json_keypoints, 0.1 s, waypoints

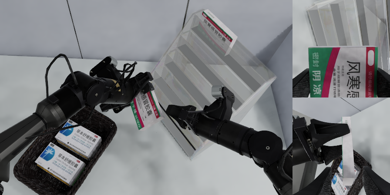R 281 -103 314, 57 70 -43, 16 -61 -78, 39. L 360 -12 263, 41 -51 -75, 24 -74 63, 73. Camera -20 -7 897, 50 -3 -86, 1 -100 4
{"right": {"points": [212.7, -186.6, 365.1, 276.3, -84.6, 336.4, 285.9, -120.6, 290.6]}, "left": {"points": [310.7, 49.7, 353.7, 371.8, -45.9, 292.7, 348.9, 22.9, 233.7]}}

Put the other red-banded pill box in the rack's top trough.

{"right": {"points": [216.9, -183.5, 361.7, 280.0, -81.6, 331.1, 290.0, -118.8, 285.8]}, "left": {"points": [310.1, 44.8, 360.9, 370.5, -52.0, 302.9, 351.3, 12.3, 244.2]}}
